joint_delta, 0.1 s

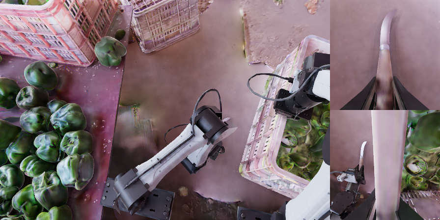R joints -5 114 63 -34 -9 6, 352 -196 327, 11 15 -98, -18 -97 -17, 16. L joints -38 183 60 73 -15 -14, 304 8 42, 65 -19 -74, -31 -95 -3, 23. Camera 2 2 1062, 37 22 -90, 21 -97 -15

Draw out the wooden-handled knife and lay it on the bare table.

R503499497502500503484 L504481498496493491477
